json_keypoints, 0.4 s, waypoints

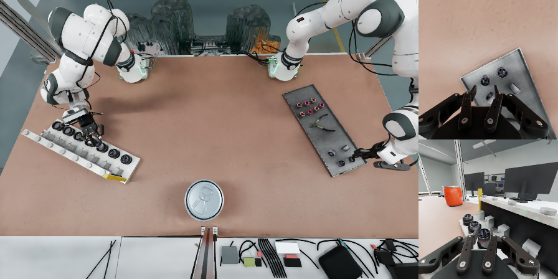R 535 -619 92, 85 47 -24, 49 -87 2, 35. L 613 815 79, 0 1 -100, -13 -99 -1, 50. Camera 818 25 943, -33 -2 -94, 0 100 -2
{"right": {"points": [433.3, -675.3, 120.0, 521.8, -594.6, 91.1, 548.9, -643.0, 92.4]}, "left": {"points": [613.4, 813.7, 199.1, 608.5, 780.3, 78.8, 617.7, 849.3, 79.4]}}

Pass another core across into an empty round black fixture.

{"right": {"points": [440.5, -684.3, 111.9, 536.5, -616.9, 84.6, 546.6, -634.2, 84.6]}, "left": {"points": [618.9, 819.4, 199.2, 612.2, 784.5, 79.4, 623.6, 853.6, 79.1]}}
